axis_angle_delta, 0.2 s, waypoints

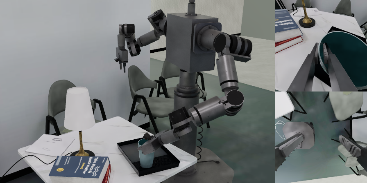R 292 -436 270, -3 1 -100, 2 -100 -1, 78. L 471 423 128, 41 -71 -57, -84 -54 7, 9. Camera 941 1681 905, -32 -88 -34, -94 34 0

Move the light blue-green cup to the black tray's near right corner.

right position: 0.0 0.0 0.0
left position: -0.2 -0.5 1.7; rotation: 0.23 0.74 0.63 0.1; gripper: 0.0
